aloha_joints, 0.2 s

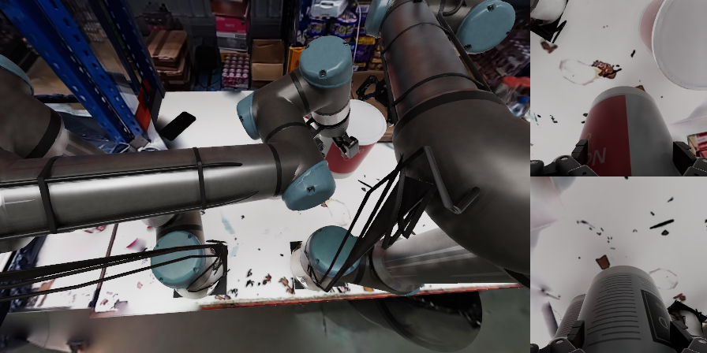R joints -105 -85 -100 -104 107 -140, 338 -333 280, -23 36 -91, -85 -53 0, 88. L joints 13 -108 121 -127 -82 -17, 267 -219 281, 23 -36 -91, 85 53 0, 88. Camera -111 6 757, 50 -6 -86, -6 -100 3
[0.226, -1.883, 2.109, -2.212, -1.433, -0.303, 1.00, -1.837, -1.489, -1.740, -1.814, 1.861, -2.447, 1.00]

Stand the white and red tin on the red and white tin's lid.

[0.245, -1.923, 1.993, -2.072, -1.437, -0.284, 1.00, -1.811, -1.476, -1.616, -1.947, 1.877, -2.419, 1.00]
